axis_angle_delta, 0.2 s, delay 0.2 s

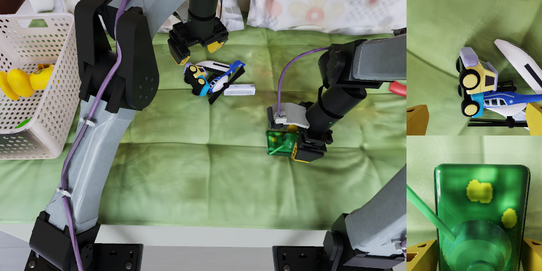R 263 -197 17, -1 30 -95, 100 -2 -2, 60. L 462 30 107, 20 12 -97, 55 -84 1, 73. Camera -76 1 547, 56 2 -83, 2 -100 -1

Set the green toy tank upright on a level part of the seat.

right position: -0.1 0.1 -0.8; rotation: 0.40 -0.53 0.75 3.3; gripper: 5.6
left position: 0.0 0.0 0.1; rotation: -0.43 -0.87 -0.24 0.1; gripper: 7.3
